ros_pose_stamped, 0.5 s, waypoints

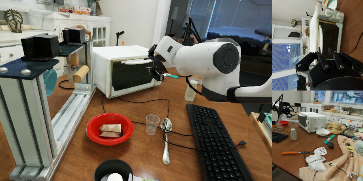R 626 -45 193, 70 -63 -33, -29 16 -94, 36. Camera 461 560 374, 28 -85 -45, -93 -36 10
pose: {position: {x: 0.6263, y: -0.0454, z: 0.1933}, orientation: {x: -0.359, y: 0.731, z: -0.538, w: 0.217}}
gripper: {position: 0.0361}

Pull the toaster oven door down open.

pose: {position: {x: 0.6382, y: -0.0550, z: 0.1935}, orientation: {x: -0.310, y: 0.742, z: -0.575, w: 0.149}}
gripper: {position: 0.0365}
